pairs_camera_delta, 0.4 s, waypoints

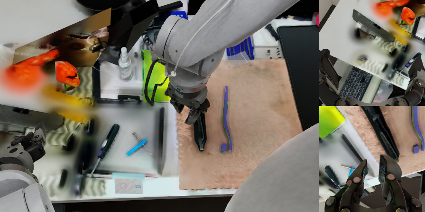R 60 12 875, 3 45 89, 89 40 -23, 20. L -265 59 680, -37 -35 86, 89 -38 23, 121. Camera 842, 0 -50 -87

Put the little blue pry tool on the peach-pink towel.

R: position x=-121 y=+61 z=-25 rotation rx=-2.2 ry=+10.0 rz=+22.2 grip=+1
